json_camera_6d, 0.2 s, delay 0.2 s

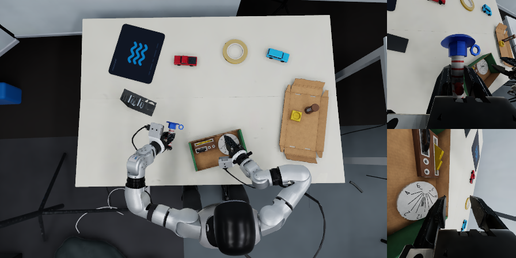R 138 49 1121, -48 -62 63, -19 -62 -76, 44. L -91 20 1080, 48 -46 75, 87 20 -45, 22. Camera 1222, 0 -11 -99
{"right": {"position": [0.138, 0.049, 1.121], "rotation": [-0.858, 0.482, -0.179, -0.191, -0.623, -0.759], "gripper": 0.044}, "left": {"position": [-0.091, 0.020, 1.080], "rotation": [-0.054, -0.868, -0.494, 0.873, 0.199, -0.445], "gripper": 0.022}}

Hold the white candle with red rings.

{"right": {"position": [0.143, 0.048, 1.104], "rotation": [-0.831, 0.543, -0.123, -0.150, -0.431, -0.890], "gripper": 0.044}, "left": {"position": [-0.027, 0.006, 1.056], "rotation": [0.058, -0.859, -0.508, 0.761, 0.367, -0.535], "gripper": 0.000}}
